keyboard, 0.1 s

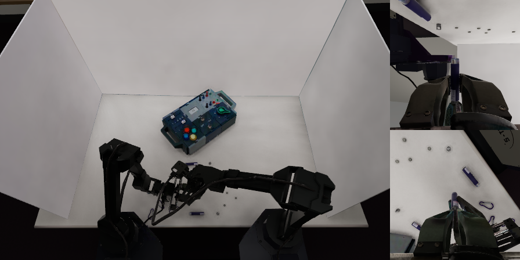R -6 924 269, -1 100 0, -65 0 -76, 2. L -12 972 270, 96 24 -15, 16 0 99, 12. Camera 1078, -2 86 51, 100 2 0

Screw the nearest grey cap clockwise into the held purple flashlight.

R> f1 e11 x2 L> x12
